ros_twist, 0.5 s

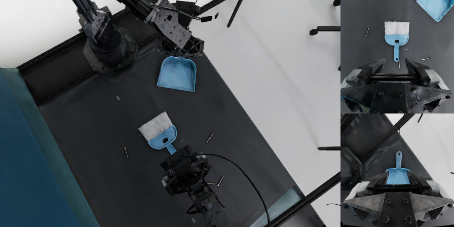R -214 -279 110, -22 -28 -94, -78 62 0, 62. L 6 59 99, 2 -49 -87, -100 -4 0, 63. Camera 11 9 792, -10 -15 -98, -85 53 0

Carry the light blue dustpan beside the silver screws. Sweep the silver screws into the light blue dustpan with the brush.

right_twist: {linear: {x: -0.036, y: -0.027, z: -0.065}, angular: {x: 0.00, y: 0.00, z: -0.07}}
right_gripper: {position: 0.062}
left_twist: {linear: {x: -0.006, y: -0.046, z: -0.071}, angular: {x: 0.00, y: 0.00, z: 0.00}}
left_gripper: {position: 0.062}
